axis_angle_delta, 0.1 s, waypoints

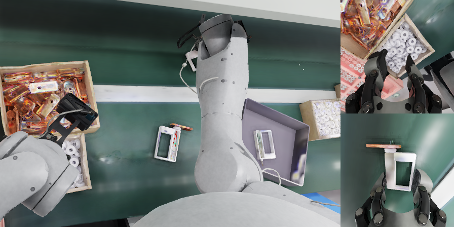R 523 -279 12, 24 -31 -92, -92 -38 -11, 58. L 241 154 112, 22 -18 -96, -64 -77 0, 35. Camera 143 207 840, 23 -39 -89, -10 -92 38

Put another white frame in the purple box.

right position: 0.0 0.0 0.0; rotation: -0.83 0.54 0.12 0.4; gripper: 1.8
left position: 0.0 0.0 0.0; rotation: -0.72 -0.58 -0.37 0.4; gripper: 3.6
